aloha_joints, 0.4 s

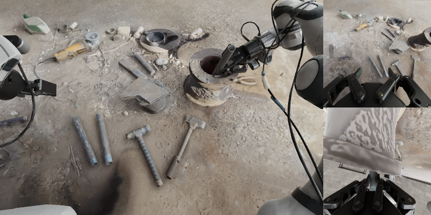R joints -22 51 12 -69 46 75 32, 628 -220 248, -35 87 -35, -84 -45 -31, 28. L joints 8 -64 5 -163 -1 127 10, 346 365 408, 49 -1 -87, 2 -100 2, 89. Camera -16 -3 845, 59 3 -81, 3 -100 -2
[0.133, -1.125, 0.086, -2.848, -0.023, 2.219, 0.169, 0.99, -0.378, 0.889, 0.214, -1.199, 0.808, 1.315, 0.557, 0.32]

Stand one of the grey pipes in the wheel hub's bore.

[0.133, -1.125, 0.086, -2.848, -0.023, 2.219, 0.169, 1.00, -0.372, 0.902, 0.211, -1.184, 0.801, 1.315, 0.554, 0.00]
